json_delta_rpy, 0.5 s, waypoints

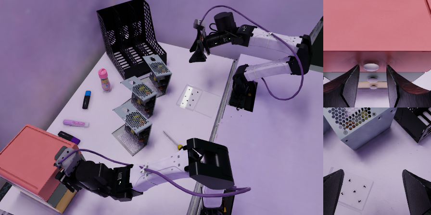R 266 -277 188, 87 28 -40, 25 -96 -13, 82. L 486 417 197, 98 -7 -20, -7 -100 1, 37. Camera 84 595 942, 21 -57 -80, -94 -35 0

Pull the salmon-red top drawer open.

{"right": {"position": {"x": 0.0, "y": 0.0, "z": 0.1}}, "left": {"position": {"x": 1.3, "y": 0.2, "z": 3.9}, "rotation": {"roll": 0.4, "pitch": -1.0, "yaw": -0.1}, "grip": 0.44}}
